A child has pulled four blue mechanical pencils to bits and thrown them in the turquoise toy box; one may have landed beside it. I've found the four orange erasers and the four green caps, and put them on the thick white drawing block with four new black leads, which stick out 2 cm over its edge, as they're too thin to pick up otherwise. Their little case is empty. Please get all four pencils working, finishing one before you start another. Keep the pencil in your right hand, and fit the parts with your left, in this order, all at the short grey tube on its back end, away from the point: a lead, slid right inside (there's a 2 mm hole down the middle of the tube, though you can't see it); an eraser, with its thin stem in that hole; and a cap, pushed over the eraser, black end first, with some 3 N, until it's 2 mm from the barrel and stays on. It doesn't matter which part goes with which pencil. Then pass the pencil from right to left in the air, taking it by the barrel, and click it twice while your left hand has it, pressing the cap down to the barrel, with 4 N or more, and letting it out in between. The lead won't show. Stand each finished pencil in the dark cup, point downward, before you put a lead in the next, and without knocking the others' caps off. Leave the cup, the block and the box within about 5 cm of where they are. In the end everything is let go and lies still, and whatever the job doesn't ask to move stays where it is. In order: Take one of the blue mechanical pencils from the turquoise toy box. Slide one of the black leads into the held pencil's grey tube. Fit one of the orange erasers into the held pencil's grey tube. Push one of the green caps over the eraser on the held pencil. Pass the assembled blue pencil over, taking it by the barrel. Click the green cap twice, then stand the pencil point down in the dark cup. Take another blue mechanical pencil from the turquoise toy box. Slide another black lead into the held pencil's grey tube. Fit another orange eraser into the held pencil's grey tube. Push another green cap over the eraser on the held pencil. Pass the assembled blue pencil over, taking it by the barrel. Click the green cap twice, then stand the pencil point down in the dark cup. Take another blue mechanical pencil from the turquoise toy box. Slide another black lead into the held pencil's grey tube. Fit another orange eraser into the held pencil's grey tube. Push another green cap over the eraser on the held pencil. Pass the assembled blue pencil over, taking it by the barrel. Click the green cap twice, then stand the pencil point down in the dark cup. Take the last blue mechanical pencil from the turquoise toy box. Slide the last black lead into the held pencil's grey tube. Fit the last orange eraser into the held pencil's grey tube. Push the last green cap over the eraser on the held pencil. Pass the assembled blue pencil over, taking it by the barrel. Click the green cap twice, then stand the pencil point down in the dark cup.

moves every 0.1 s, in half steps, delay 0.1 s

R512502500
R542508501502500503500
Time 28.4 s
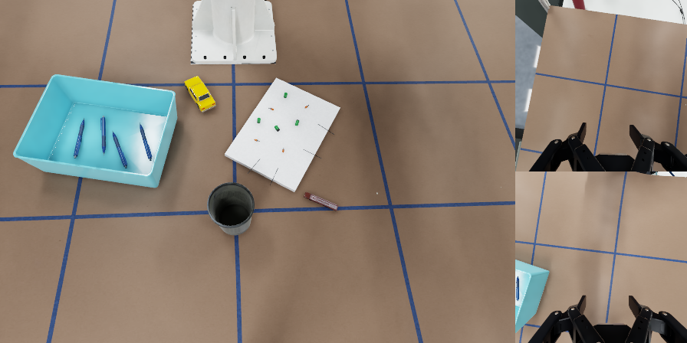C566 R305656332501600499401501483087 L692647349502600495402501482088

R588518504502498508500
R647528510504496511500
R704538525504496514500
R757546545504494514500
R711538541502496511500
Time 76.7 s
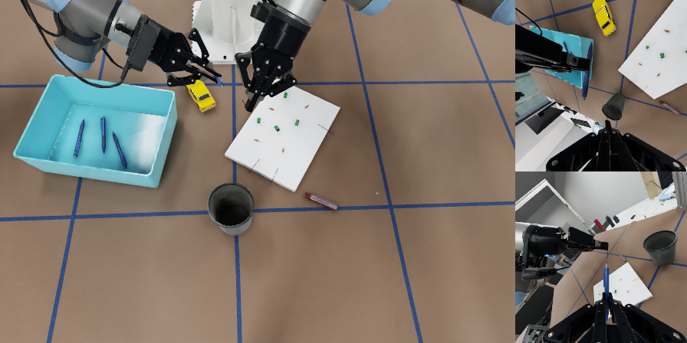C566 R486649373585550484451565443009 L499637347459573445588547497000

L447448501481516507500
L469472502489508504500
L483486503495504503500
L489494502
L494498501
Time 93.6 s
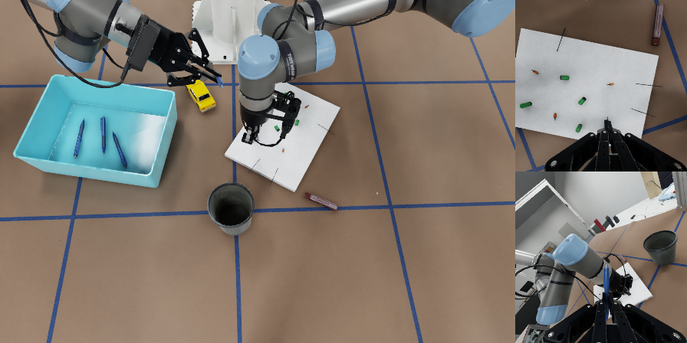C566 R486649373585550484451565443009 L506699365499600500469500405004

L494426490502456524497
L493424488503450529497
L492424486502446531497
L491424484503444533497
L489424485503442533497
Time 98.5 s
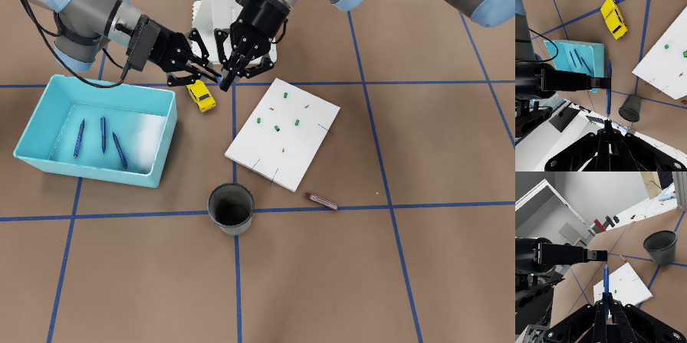C566 R486649373585550484451565443009 L488635356452565442585550484004

L500506507
L501506506
L500506507
L500506507
L500506507
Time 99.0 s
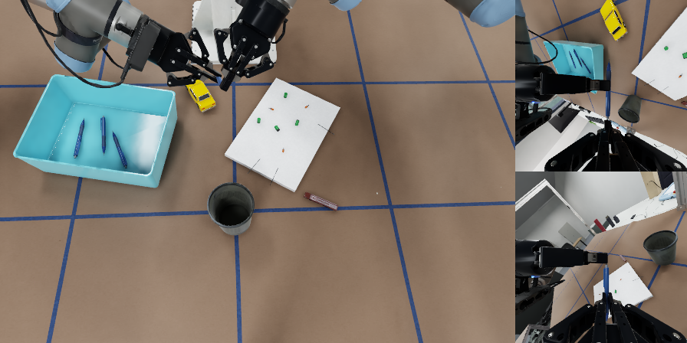C566 R486649373585550484451565443009 L488636357452565441586549485004

L498506508
L500506507
L499504505
L500502504
hold
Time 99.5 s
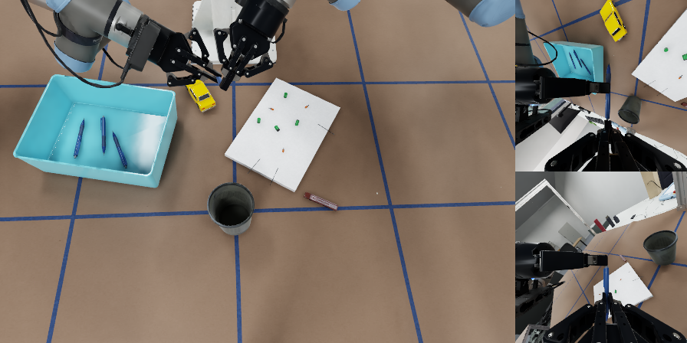C566 R486649373585550484451565443009 L488637358452565441586549485004

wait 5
L499502503500500500521
L499502503500500500521
L501502502500500500521
L501500502500500500521
L518476511500500500507
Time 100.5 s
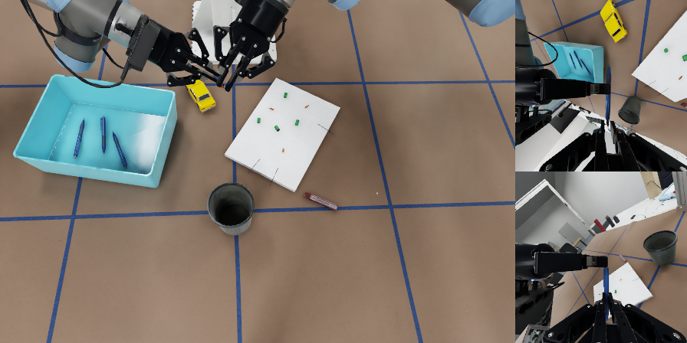C566 R486649373585550484451565443009 L488637358452565442586549484021

L533452520
L547430533
L557416539
L546432531
L534454522
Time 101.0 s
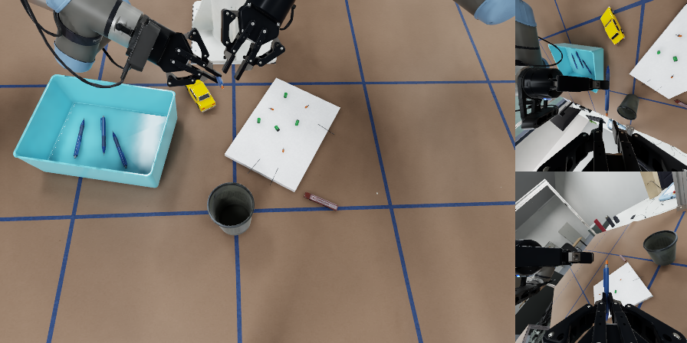C566 R486649373585550484451565443009 L493629362452565442585550484024

L519474512
L510488506
L505494501
hold
hold
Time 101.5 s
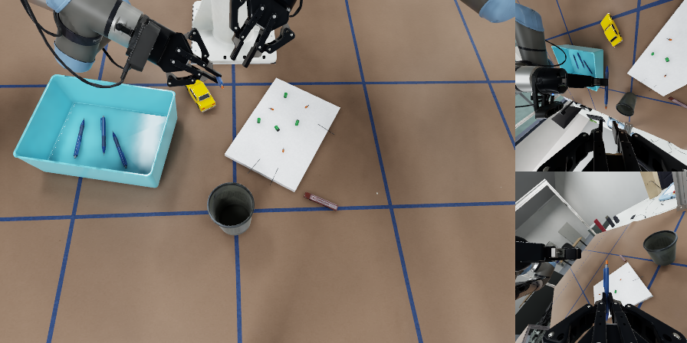C566 R486649373585550484451565443009 L496625364452565442585550484024

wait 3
L499532503499506491500
L503612512500518472500
L514720531501536446500
L514706531501532451500
L533780553503548433500
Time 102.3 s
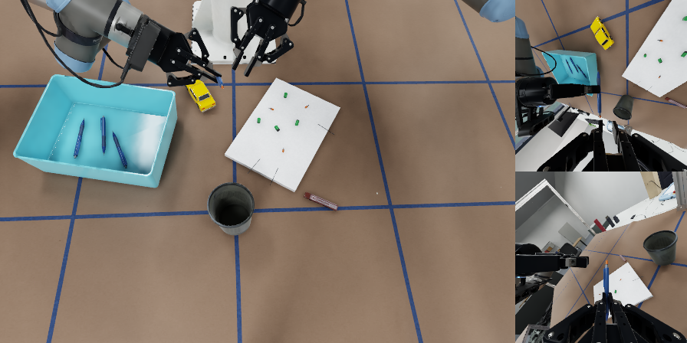C566 R486649373585550484451565443009 L497636365455570444589541479024

L531718545503538450500
L553768564505548437500
L545704553503538454500
L562724563505544449500
L559694558506538455500
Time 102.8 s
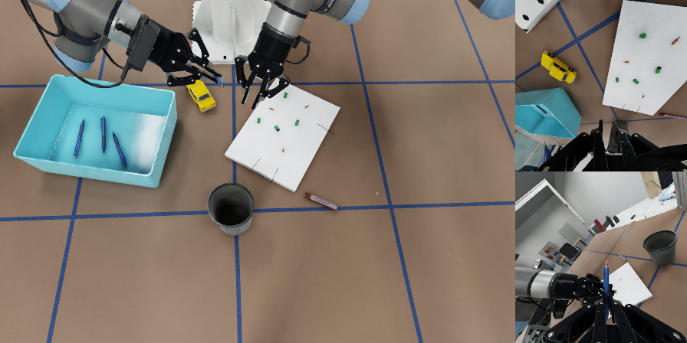C566 R486649373585550484451565443009 L502672372467582454590514460024

L548646546504530467500
L532596532504520479500
L518554519503510489500
L507526512501506495500
L502514508
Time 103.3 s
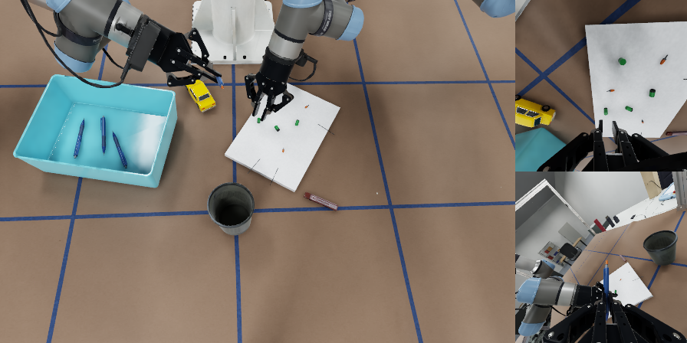C566 R486649373585550484451565443009 L509692378475588460585501448024

L500506504
L499504503
hold
hold
hold
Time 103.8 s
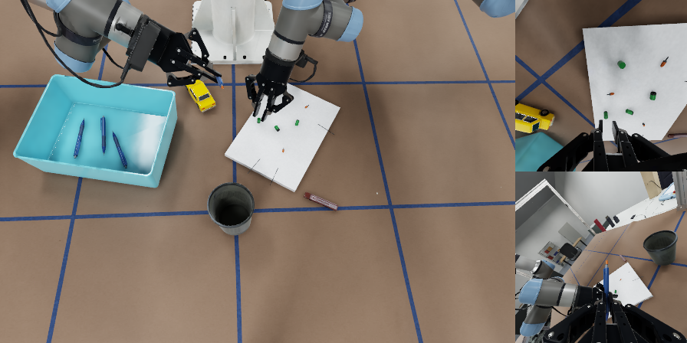C566 R486649373585550484451565443009 L509693378475588460585500447024

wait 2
L498508501
L497528502
L496538505
L498534504
L498524504
L498514501
L500506500
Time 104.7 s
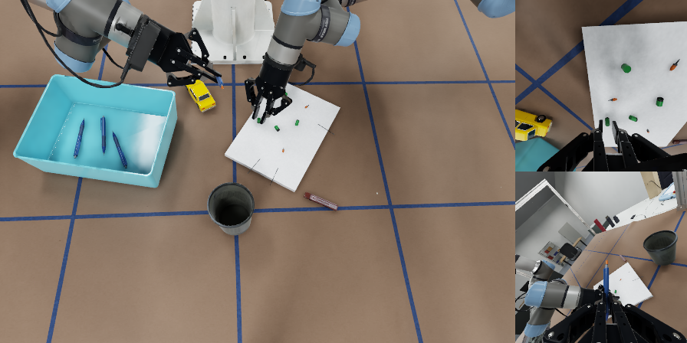C566 R486649373585550484451565443009 L509698379475588460585500447024

hold
hold
hold
L500500500500500500476
L500500500500500500476
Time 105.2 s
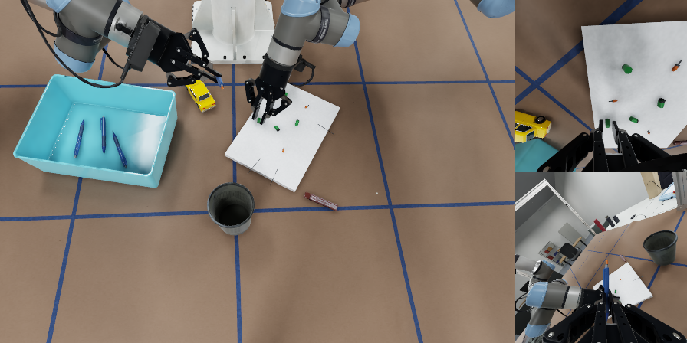C566 R486649373585550484451565443009 L509698379475588460585500447024

L500500500500500500476
hold
L500500500500500500491
L500500500500500500491
L500500500500500500491
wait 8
R501498497496498498491
R504490491483496494491
R509478483463494489491
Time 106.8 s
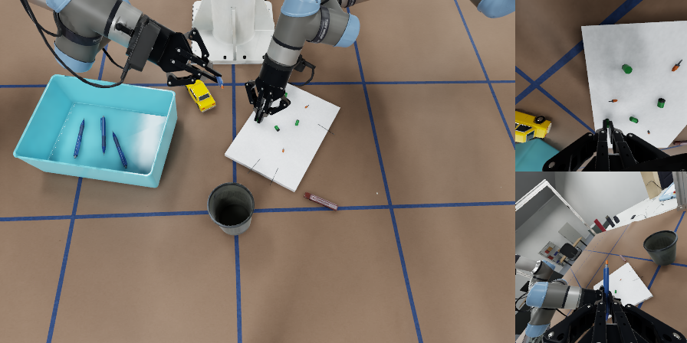C566 R486649373585550484451565442009 L509698379475588460585500447009

R510464473444494484491
R508450470429494481491
R503442466421498479491
R497440467419500480491
R492444470427504482491
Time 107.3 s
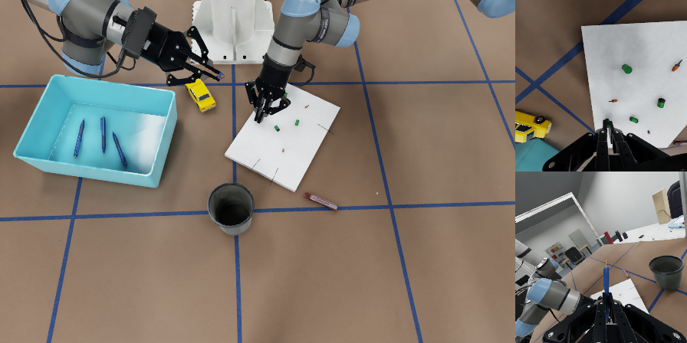C566 R487643369590536474458550424009 L509698379475588460585500447009

R491456477442504487491
R492470486460504491491
R495484491476502495491
R498492497489502497491
hold
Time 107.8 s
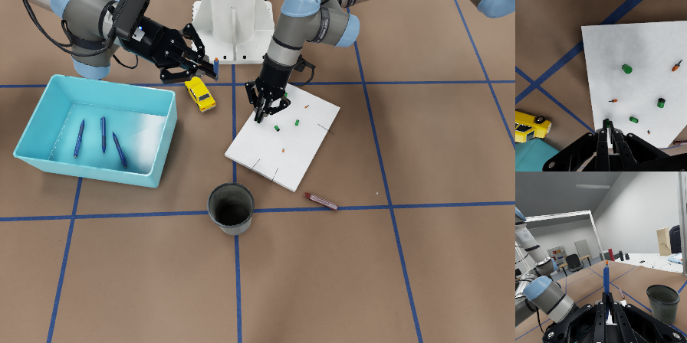C566 R486637366591522465459530413009 L509698379475588460585500447009

hold
hold
hold
hold
L496456493504498500491
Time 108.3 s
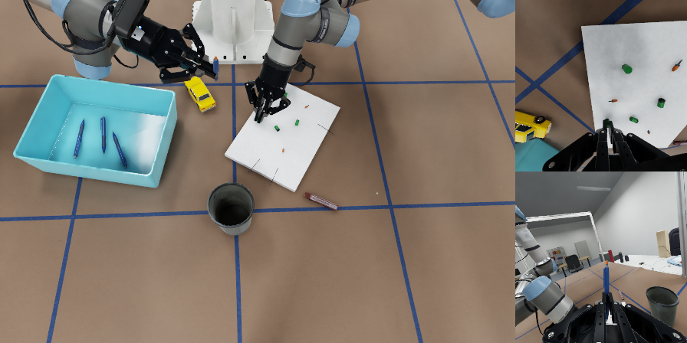C566 R486636366591521464459529413009 L509698379475588460585500447009

L493410488508496502491
L487368478513494502491
L484340468518492503491
L479326459520490502491
L484364468515492503491
L482360464515492503491
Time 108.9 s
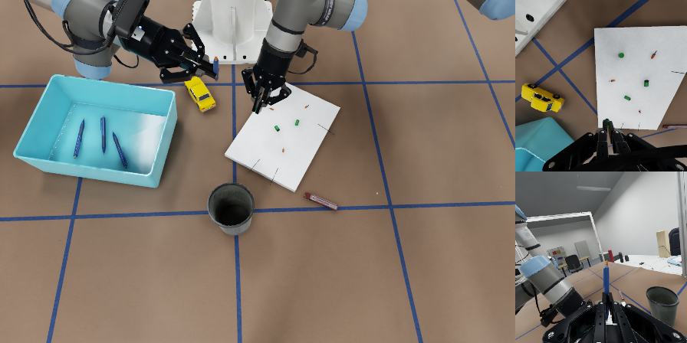C566 R486636366591521464459529413009 L506680375475591466586505450009

L478358462515492503491
L472344456515492503491
L467332452518492503491
L473368462513494502491
L472364460515494503491
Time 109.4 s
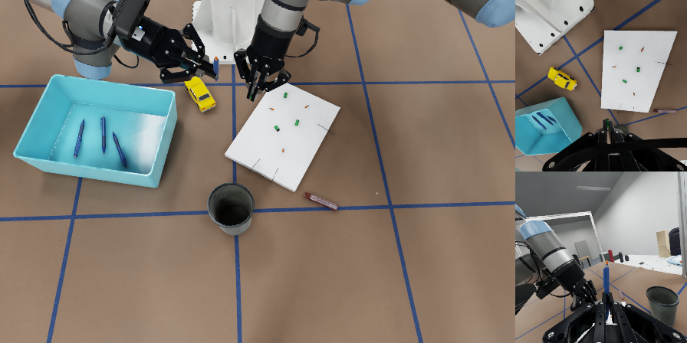C566 R486637366591521464459529413009 L502658369475593473588510454009

L467362459515494503491
L460348454517492502491
L451336452518492503491
L460370463515492503491
L457370462515492503491
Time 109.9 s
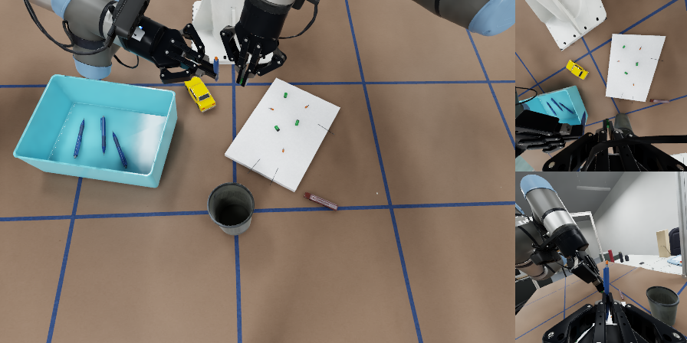C566 R486637366591521464459529413009 L497637363475595480590515458009

L444370468517492502491
L428362468518492503491
L439390475515492503491
L456422484511494503491
L473452493505496501491
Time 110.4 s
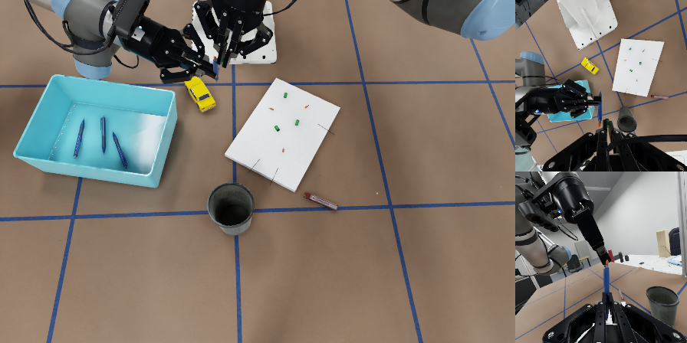C566 R486637366591521464459529413009 L488618358475596487591519463009

L486476496
L494486497
L498494497
L501496497
hold
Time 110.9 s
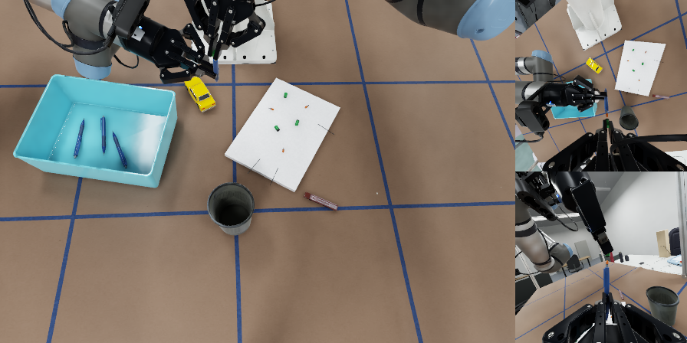C566 R486637366591521464459529413009 L486614357474596488591520465009

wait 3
L499506503
L499508505502500499491
L499512505
L498514508
L499514505
L500514507
L500514507
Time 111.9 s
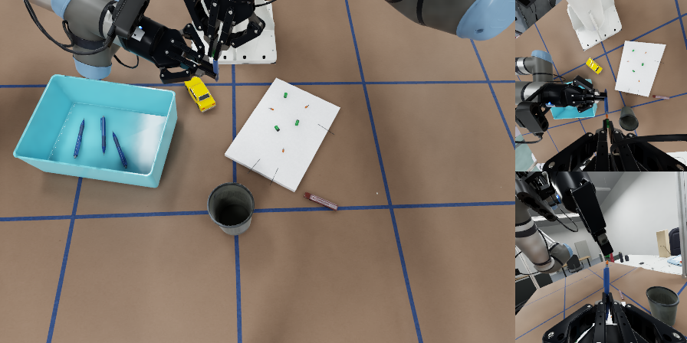C566 R486637366591521464459529413009 L486615358475596489591520465009

L500514507
L500512507
L499510505
L499508505
L499508505
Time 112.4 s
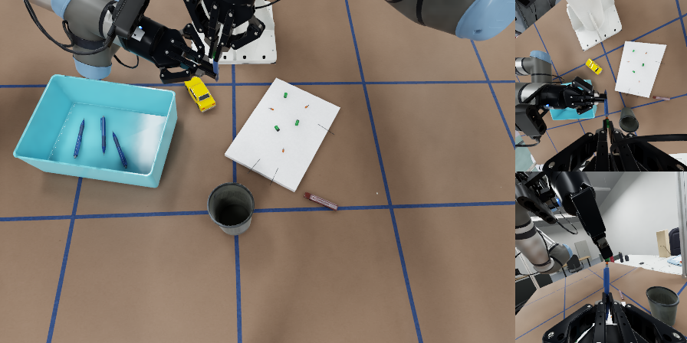C566 R486637366591521464459529413009 L486616358475596489592520465009

L499508505
L499510505
L499510505
L499510505
L499510505
